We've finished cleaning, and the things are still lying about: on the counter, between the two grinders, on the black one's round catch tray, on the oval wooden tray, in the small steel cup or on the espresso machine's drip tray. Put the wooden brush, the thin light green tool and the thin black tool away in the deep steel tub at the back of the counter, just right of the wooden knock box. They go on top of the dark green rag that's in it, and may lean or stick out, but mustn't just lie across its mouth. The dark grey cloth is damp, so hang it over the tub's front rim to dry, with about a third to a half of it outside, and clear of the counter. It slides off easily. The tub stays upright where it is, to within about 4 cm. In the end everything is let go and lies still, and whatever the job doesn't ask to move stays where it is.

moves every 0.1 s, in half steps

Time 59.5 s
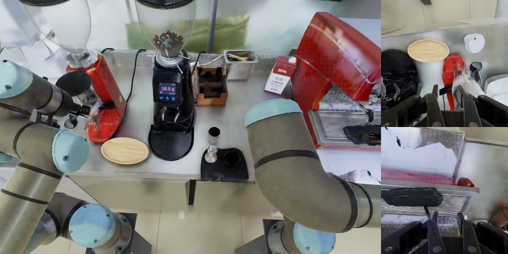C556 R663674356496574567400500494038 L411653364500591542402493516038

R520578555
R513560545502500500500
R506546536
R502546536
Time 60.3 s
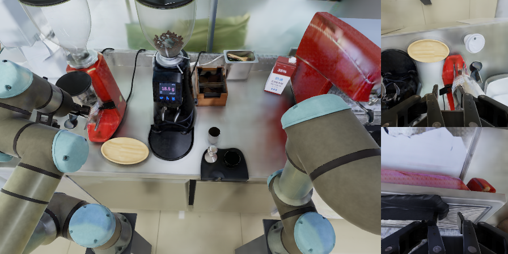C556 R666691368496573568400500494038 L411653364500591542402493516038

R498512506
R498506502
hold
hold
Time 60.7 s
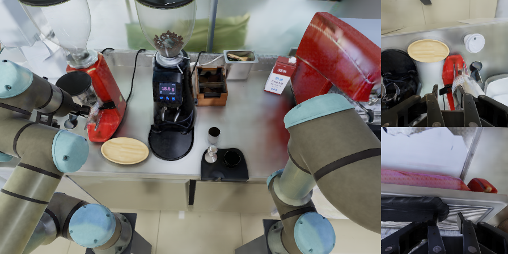C556 R666692369496573568400501494038 L411653364500591542402493516038

hold
R498502500500500502462
R500502500500500502462
R500502500500500500463
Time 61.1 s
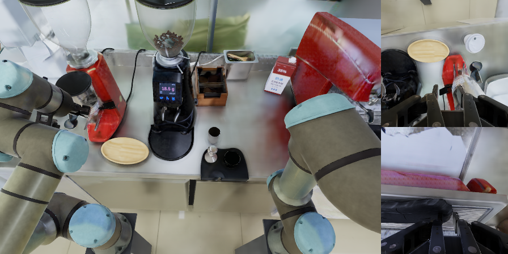C556 R666692369496573568400500494016 L411653364500591542402493516038

R502500500500500500478
R500498500500500500492
R500498500500500500492
R500498500500500498492
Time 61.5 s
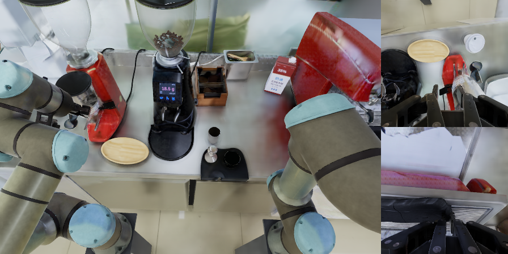C556 R666692369496573568400500494009 L411653364500591542402493516038

hold
hold
hold
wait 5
R490492499
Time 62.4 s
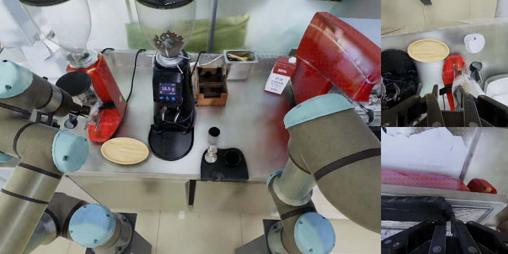C556 R665692369496573568400500494009 L411653364500591542402493516038

R480486495
R453474491
R437470488
R419458488
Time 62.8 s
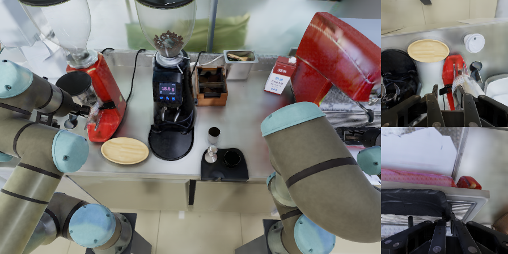C556 R657687367496573568400500494009 L411653364500591542402493516038

R411452488
R407442488
R409438488
R413432488
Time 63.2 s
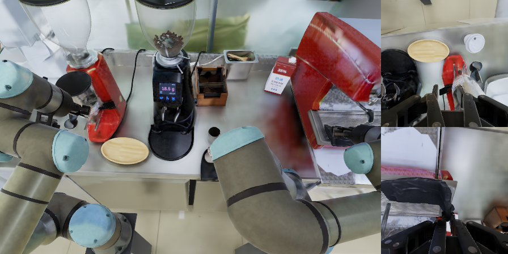C556 R640677365496573568400500494009 L411653364500591542402493516038

R415428490
R419426494
R419426496
R418428506
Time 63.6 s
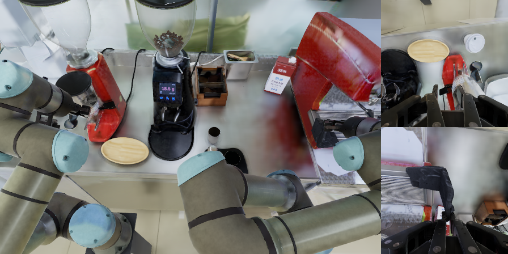C556 R625664364496573568400500494009 L411653364500591542402493516038

R417430516
R424442533
R435450541
R452468537
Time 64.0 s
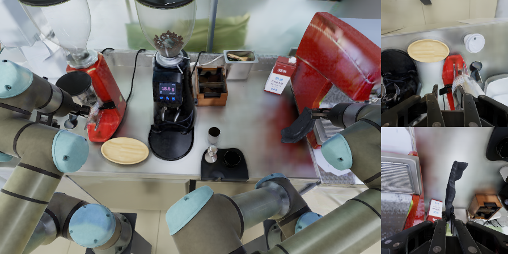C556 R611654369496573568400500494009 L411653364500591542402493516038

R466476528
R485488515
R495492508
hold
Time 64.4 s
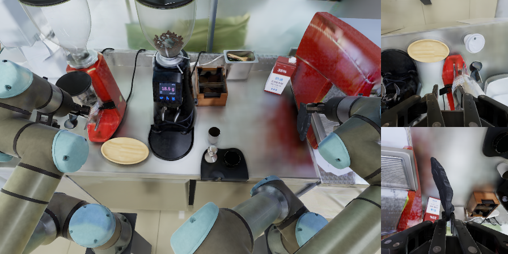C556 R608652372496573568400500494009 L411653364500591542402493516038

hold
hold
hold
hold
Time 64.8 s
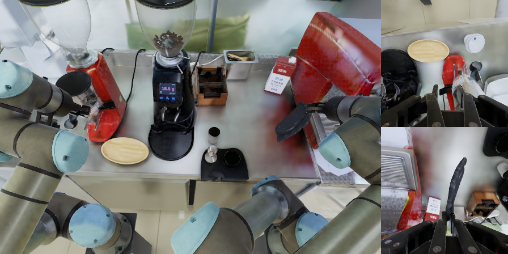C556 R608652372496573568400500494009 L411653364500591542402493516038

hold
hold
hold
hold
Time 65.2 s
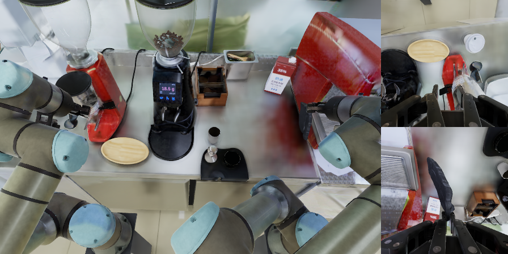C556 R608652372496573568400500494009 L411653364500591542402493516038

hold
hold
hold
hold
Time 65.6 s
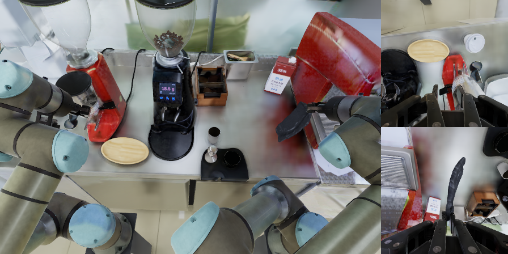C556 R608652372496573568400500494009 L411653364500591542402493516038

hold
hold
hold
hold
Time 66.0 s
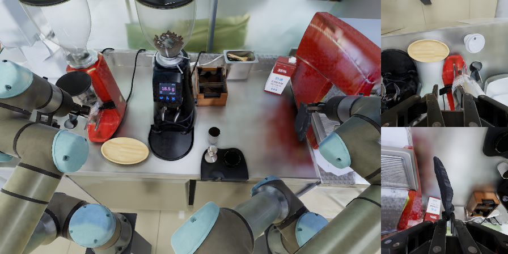C556 R608652372496573568400500494009 L411653364500591542402493516038

hold
hold
hold
hold
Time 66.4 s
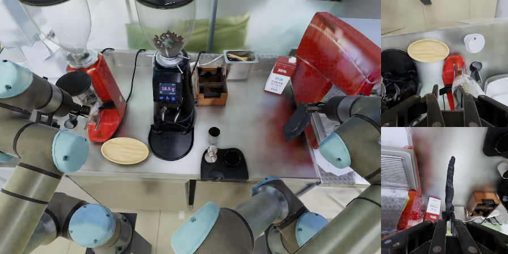C556 R608652372496573568400500494009 L411653364500591542402493516038

hold
hold
hold
hold
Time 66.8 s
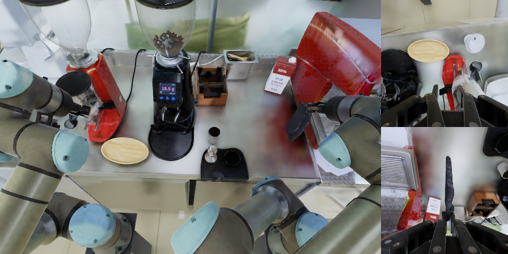C556 R608652372496573568400500494009 L411653364500591542402493516038

hold
hold
hold
hold
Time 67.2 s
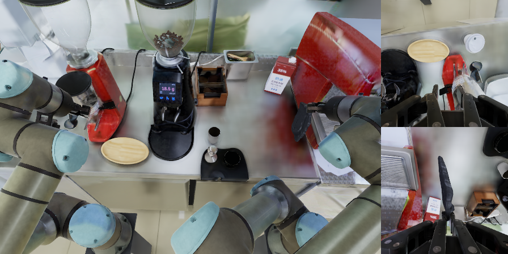C556 R608652372496573568400500494009 L411653364500591542402493516038

hold
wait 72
R495502510500506502492
R491506521500512504492
R483510541499522510492
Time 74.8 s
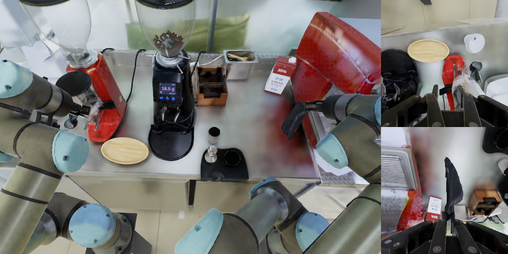C556 R607652375498573568400499499008 L411653364500591542402493516038

R482514555499530512492
R471518578499540516492
R468520590501548518492
R459522609504554522492
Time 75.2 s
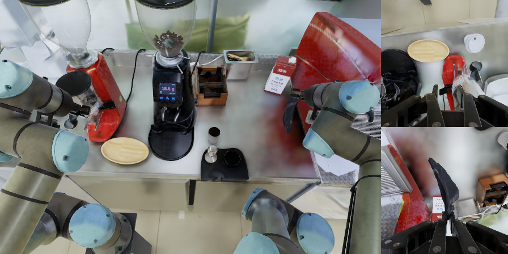C556 R602656389508574567404489525008 L411653364500591542402493516038

R458522617506560524492
R454524623510562527492
R454524623512562527492
R455524625516560527492
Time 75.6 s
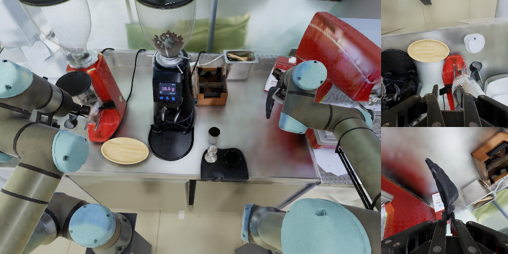C556 R594660411522572566423471557008 L411653364500591542402493516038

R453524628520558527492
R455524625526558526492
R455522625530558526492
R455522625534558524492
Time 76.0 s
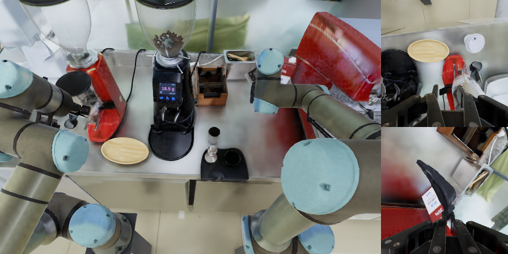C556 R586664434535566566455450574008 L411653364500591542402493516038

R455522625536556522492
R456524621539554517492
R458522619541554515492
R465518607537546509492
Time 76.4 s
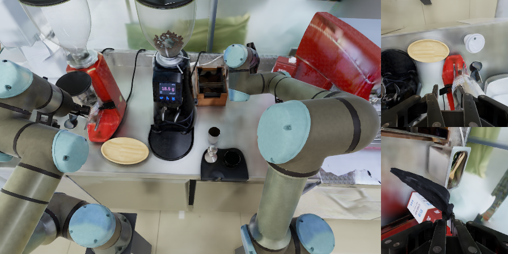C556 R578669456552555566487429569008 L411653364500591542402493516038

R471514598531538508492
R482508591518522503492
R486506593510514503492
R494504585
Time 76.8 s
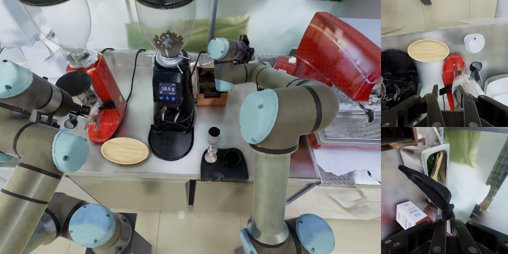C556 R575670473560549564498421562008 L411653364500591542402493516038

R497504576
R499506568
R501506568
R501512566500502498492
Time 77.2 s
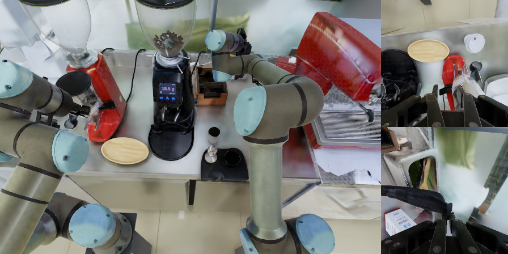C556 R574671486560549564499421562008 L411653364500591542402493516038

R500516564
R500524560500504496492
R500530558
R501540550500504496492
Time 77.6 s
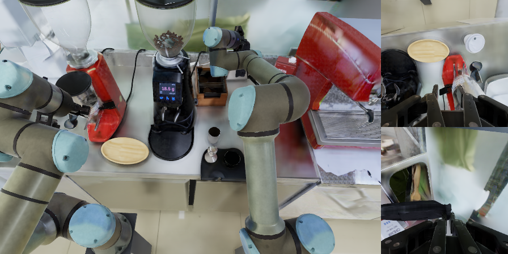C556 R574675497562548562498421562008 L411653364500591542402493516038

R499544544
R502546530500504496492
R500544522
R501544510
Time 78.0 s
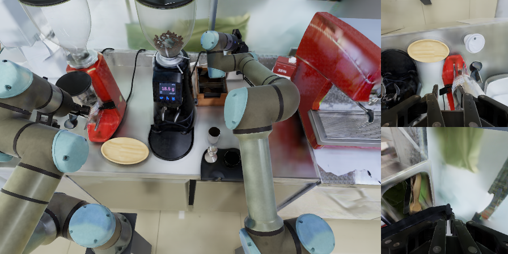C556 R574684502564547561498421562008 L411653364500591542402493516038

R498544506
R500540500
R500540498
R500524498
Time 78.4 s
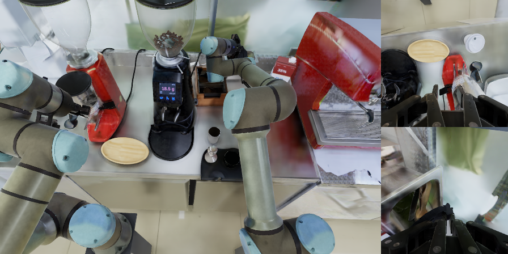C556 R574690502564546561498421562008 L411653364500591542402493516038

R500512500
hold
hold
hold
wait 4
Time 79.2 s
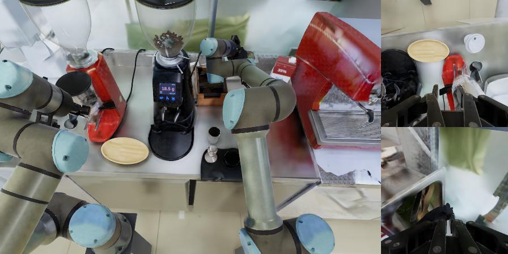C556 R574691502564546561498421562008 L411653364500591542402493516038

R500500500492500501492
R500500500482502499492
R500498500472502498492
R502492500470502498492
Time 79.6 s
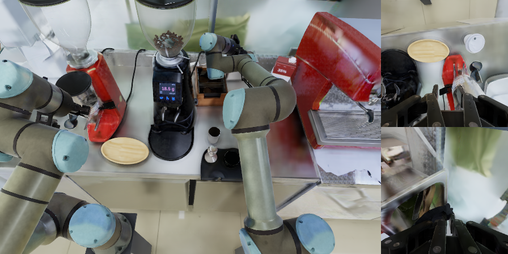C556 R574692503565553555498430571008 L411653364500591542402493516038

R500492498468500498492
R500494500468500500492
R502494500468500500492
R502498500468500500492
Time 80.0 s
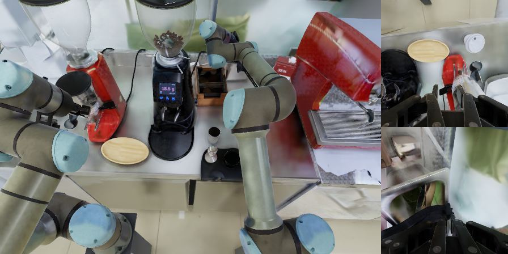C556 R574691502565563543498446584008 L411653364500591542402493516038

R502500500472500500492
R502500500474500500492
R502502500484500501492
R502500500492500501492
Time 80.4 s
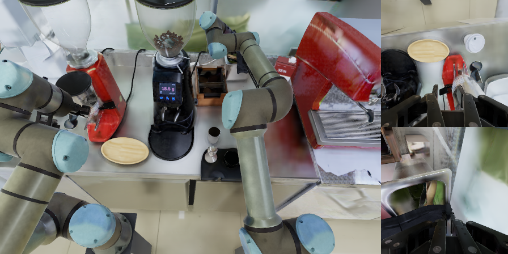C556 R574691502565568534498458591008 L411653364500591542402493516038

hold
hold
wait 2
R502488498
R502478494
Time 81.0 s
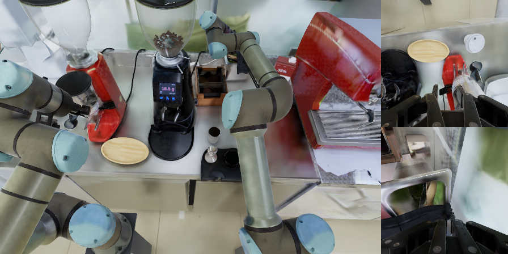C556 R574691502565569533498458591008 L411653364500591542402493516038

R501456490496500498492
R503436486494500498492
R502426476490500497492
R504426466488502497492
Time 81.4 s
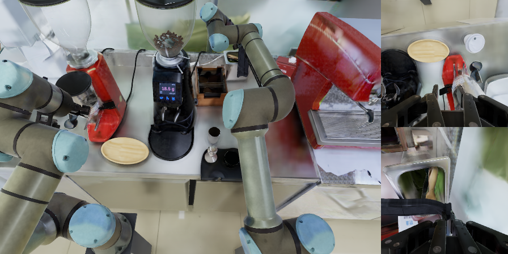C556 R575681499566569529497463593008 L411653364500591542402493516038

R507432449484502495492
R508440441482502497492
R509452429482500497492
R509460427482500497492
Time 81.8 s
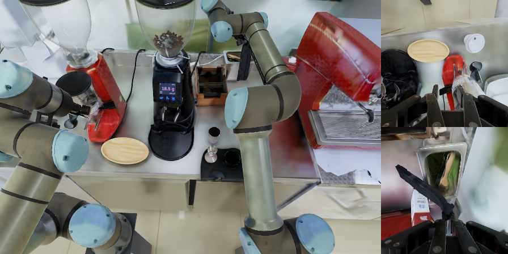C556 R576672488568571520498474597008 L411653364500591542402493516038

R513472421482500497492
R513476421480500497492
R511482425482500497492
R511484431484500499492
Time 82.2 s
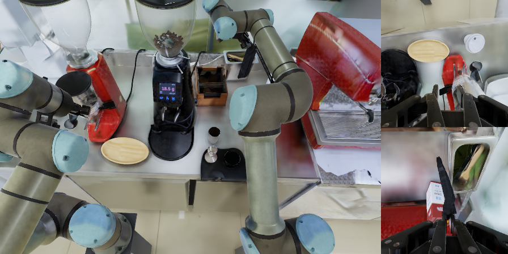C556 R578668474569571512497487599008 L411653364500591542402493516038

R508488447490500499492
R507490459492500501492
R503492480
R501494490
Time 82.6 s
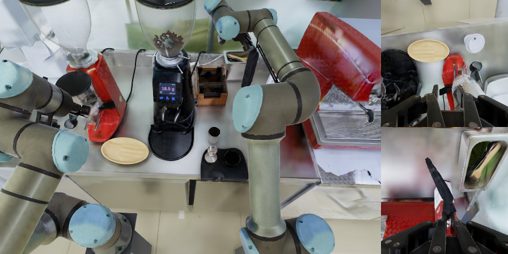C556 R580667468569572508497491600008 L411653364500591542402493516038

R500496498
R500496500
R500494500
R500494500
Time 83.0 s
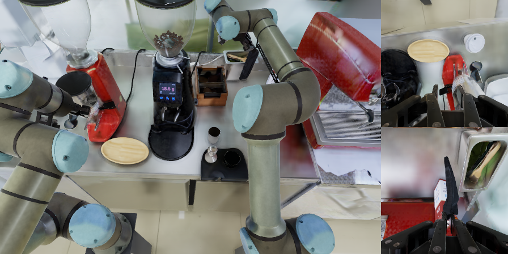C556 R580667468569572508497491600008 L411653364500591542402493516038

hold
hold
hold
hold
